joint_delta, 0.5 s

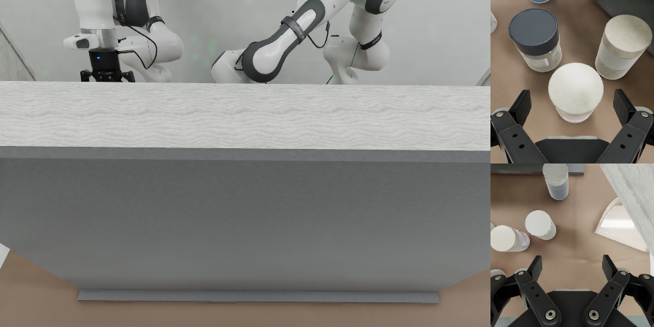R joints 11 -55 -14 -156 -15 127 8, 384 -432 274, 44 -2 -90, 1 -100 2, 87. L joints -26 11 -34 -112 50 97 -129, 456 96 157, 41 60 -69, 82 -57 0, 88. Camera 1055 -30 879, -60 0 -80, -1 100 1

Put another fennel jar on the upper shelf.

R485459480474495509483501 L430620503598547375408500
